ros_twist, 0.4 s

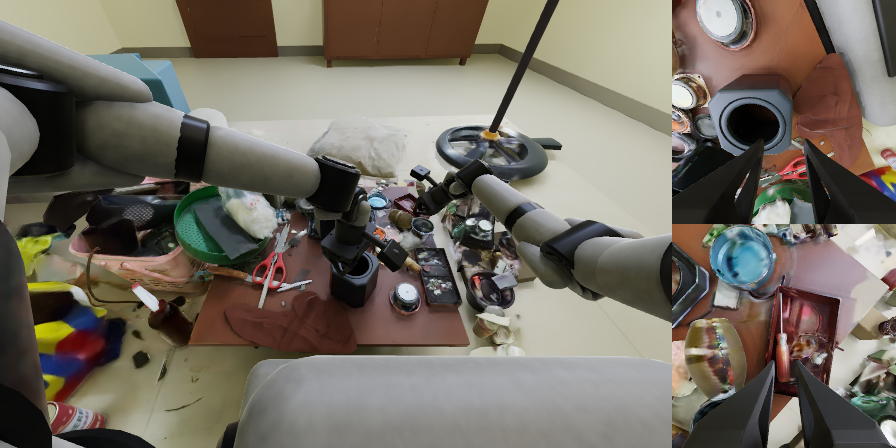R 664 -204 33, 37 34 -86, 67 -74 -1, 22. L 379 36 136, -5 2 -100, -83 55 5, 41. Base. Camera 66 62 578, 70 0 -72, 0 -100 1

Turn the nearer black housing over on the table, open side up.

right_twist: {linear: {x: 0.011, y: 0.022, z: 0.117}, angular: {x: 0.05, y: -0.10, z: 0.06}}
right_gripper: {position: 0.022}
left_twist: {linear: {x: -0.012, y: -0.008, z: -0.046}, angular: {x: 0.00, y: -0.01, z: -0.03}}
left_gripper: {position: 0.042}
cmd_vel: {linear: {x: 0.000, y: 0.000}, angular: {z: 0.004}}
